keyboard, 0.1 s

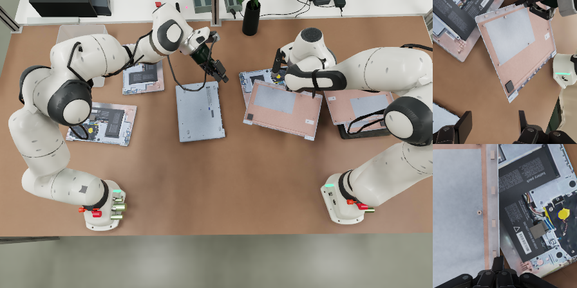R 321 1064 622, 1 100 4, 27 -4 96, 1. L 14 943 587, 60 68 -42, 48 -73 -49, 56. Camera 1221, -1 95 31, 100 1 0

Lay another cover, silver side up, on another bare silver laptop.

R> a5 q1 x1 L> d2 r1 x1
